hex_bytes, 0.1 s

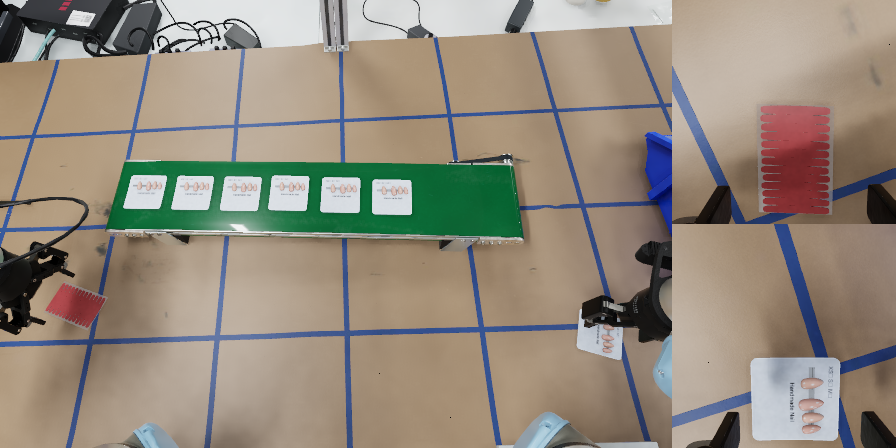R 431 767 135, -1 100 0, 96 1 -29, 83. L -551 750 197, 0 100 0, 34 0 94, 88. Camera 811, -5 91 40, 100 5 0

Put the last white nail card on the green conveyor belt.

80180381B8008008000E3800800800800800800000
